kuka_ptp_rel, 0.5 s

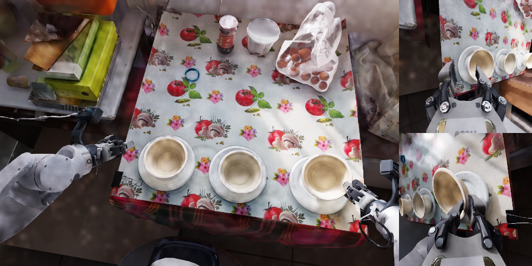R joints -122 -32 124 -116 -3 18 57, 407 -401 83, 65 26 -72, -14 -88 -45, 6. L joints 99 -28 -87 -129 -1 33 -42, 408 247 125, 61 -36 -71, 1 -89 46, 45. Camera 181 -11 845, 38 7 -92, 17 -99 0

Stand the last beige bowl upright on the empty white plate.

R: PTP_REL {A1 4.52, A2 5.58, A3 -2.52, A4 7.85, A5 9.19, A6 2.57, A7 8.03}
R: GRIP(3.8)
L: GRIP(45.5)
